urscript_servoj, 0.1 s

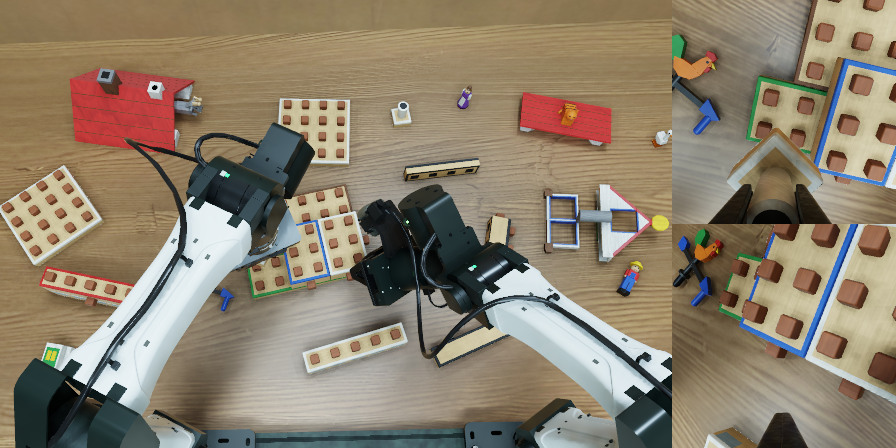R joints 33 82 43 -17 -29 13, 243 -3 112, 15 66 -73, 50 -69 -52, 0. L joints -27 91 77 -72 -9 -51, 274 138 161, 13 11 -99, 40 -91 -4, 17. Camera 34 36 906, 34 -1 -94, -3 -100 0
servoj([0.5710, 1.4310, 0.7559, -0.2982, -0.5047, 0.2351]) # right
rq_move(255) # right
servoj([-0.4728, 1.5949, 1.3513, -1.2597, -0.1527, -0.8845]) # left
rq_move(207) # left

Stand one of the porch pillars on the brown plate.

servoj([0.5409, 1.4877, 0.6873, -0.0100, -0.4781, -0.0350]) # right
servoj([-0.4237, 1.8037, 1.5104, -1.1884, -0.2551, -1.1881]) # left
rq_move(255) # left
